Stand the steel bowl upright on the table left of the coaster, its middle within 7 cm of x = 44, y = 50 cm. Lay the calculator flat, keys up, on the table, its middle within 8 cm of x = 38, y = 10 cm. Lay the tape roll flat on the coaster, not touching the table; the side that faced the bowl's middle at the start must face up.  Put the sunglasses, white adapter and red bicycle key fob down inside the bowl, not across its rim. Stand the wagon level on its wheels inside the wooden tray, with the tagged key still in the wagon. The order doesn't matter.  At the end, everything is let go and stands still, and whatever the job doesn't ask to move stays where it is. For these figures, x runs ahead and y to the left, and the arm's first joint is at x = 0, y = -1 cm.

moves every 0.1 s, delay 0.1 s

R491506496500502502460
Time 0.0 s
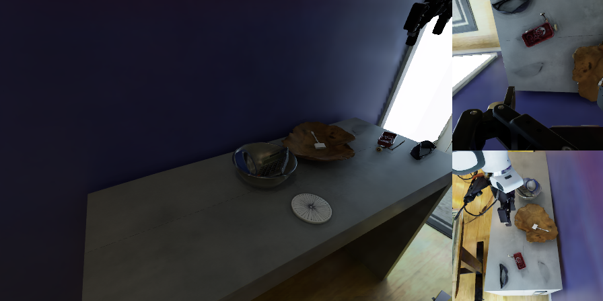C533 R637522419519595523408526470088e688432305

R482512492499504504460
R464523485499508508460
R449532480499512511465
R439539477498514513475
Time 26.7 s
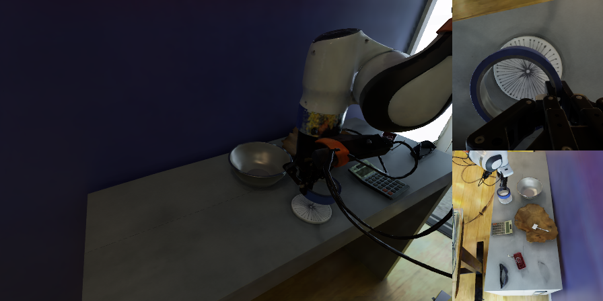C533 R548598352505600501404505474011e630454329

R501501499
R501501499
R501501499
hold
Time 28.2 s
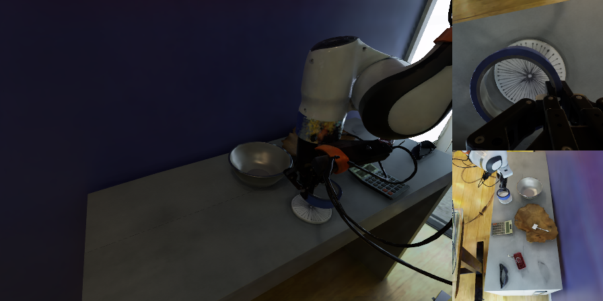C533 R549601351507600502404507473011e628456329

R488522503
R489518503
R490516503
R491513502
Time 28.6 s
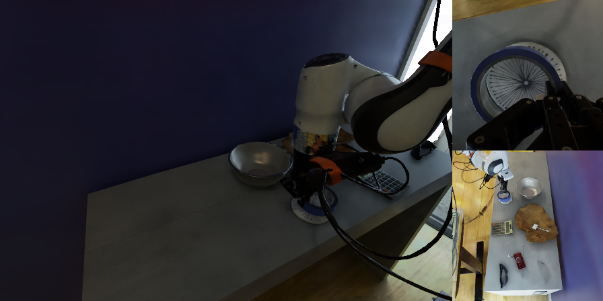C533 R548608350507600502404507473011e625460329

R492511502
R492508502
R493505502
R493503503
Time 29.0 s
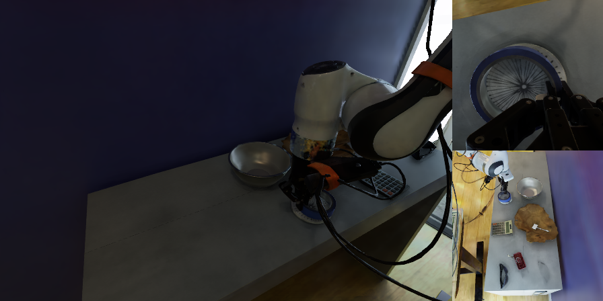C533 R547611350507600502404507473011e623462330

R493501503
R493501502
R493501502
R495502502
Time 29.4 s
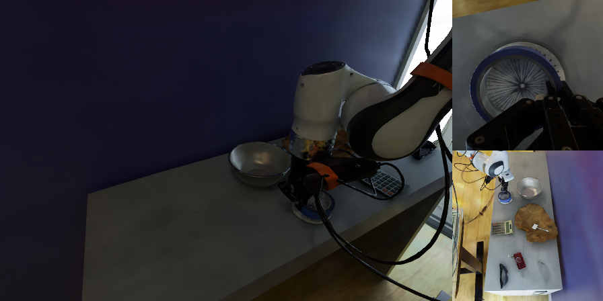C533 R546610351506600502404507473011e623462330

R497502501
R498502501
R499501500
hold
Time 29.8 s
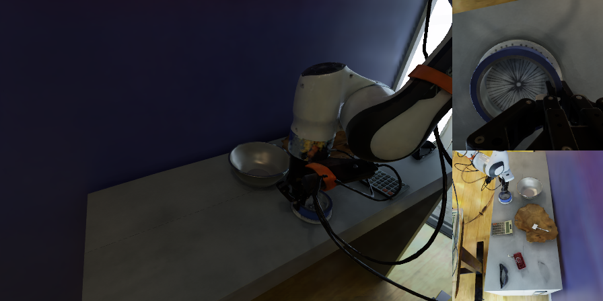C533 R545611351505600502404505473011e623463330

hold
hold
R501499500499500500540
R501498500499500500540
R501498500499500500538
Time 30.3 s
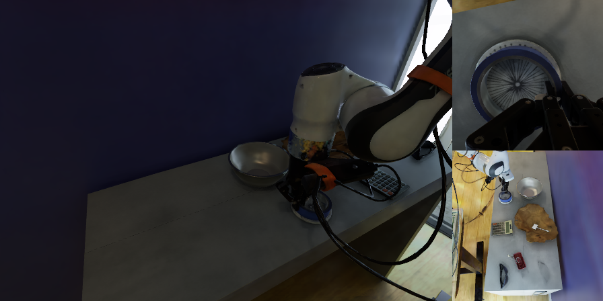C533 R545611351505600502404505473017e623463330

R501498499500499499528
R501498499500499499519
R501499499500499499509
R502499499
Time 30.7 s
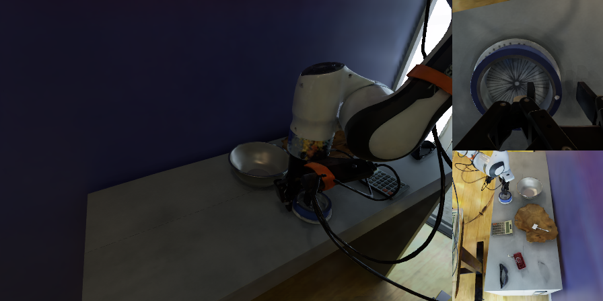C533 R545611351505600502404505473051e623463330

R502499499
R502499499
R502499499
R502499499
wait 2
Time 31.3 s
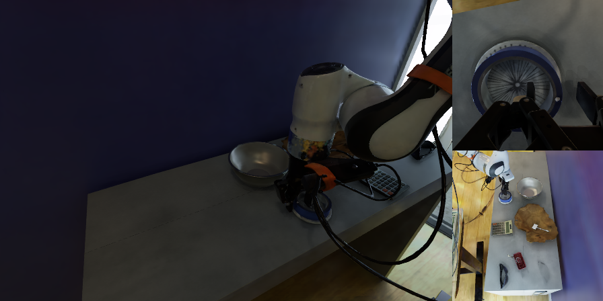C533 R545611351505600501404505473051e623463330

R501498501
R501498502
R501499502
hold
hold
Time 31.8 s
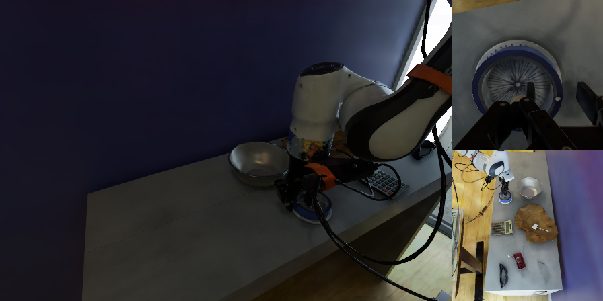C533 R545611351506600501404506473051e623463330

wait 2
R500488499
R501478499
R501462500
R502450501
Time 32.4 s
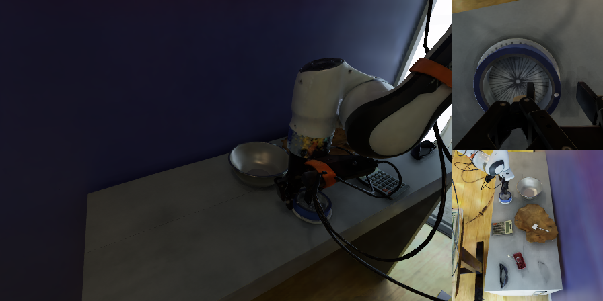C533 R545608351506600502404506473051e624461330

R514451518500502500500
R526457535500504499500
R541472556500506498500
R550483570500508498500
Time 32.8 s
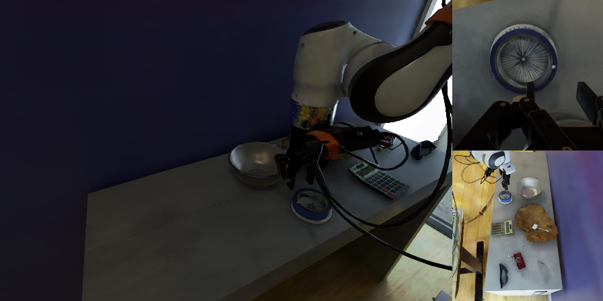C533 R546594357506600502403506475051e630455330

R554490576500509498500
R553493576499509498500
R551493574499509498500
R549492572499509498500
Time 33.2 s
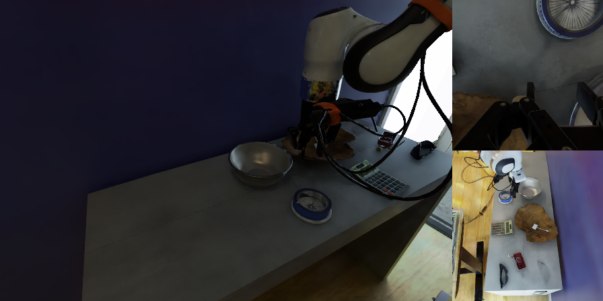C533 R560590382509600502402509484051e637451337

R547492572499509498500
R544491572499509498500
R540492572500508499500
R537492571500508499500
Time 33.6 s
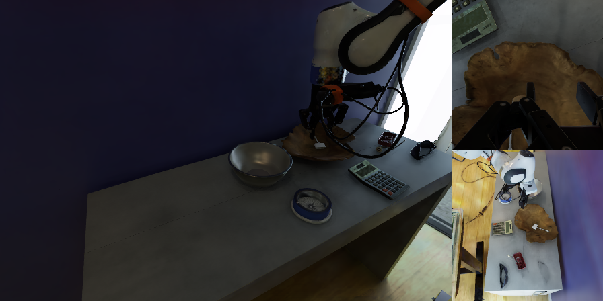C533 R575587405512599501401512493051e641450344

R533503567500508499500
R530514563499509498500
R517530544499508498500
R505542527499506498500
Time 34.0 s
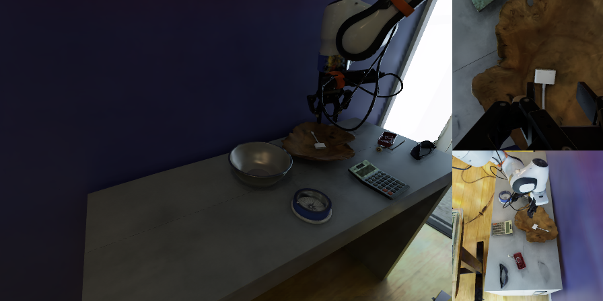C533 R587584425514599500401514502051e643452351

R496538512499503499500
R491528506
R490517506
R490509507501502502500
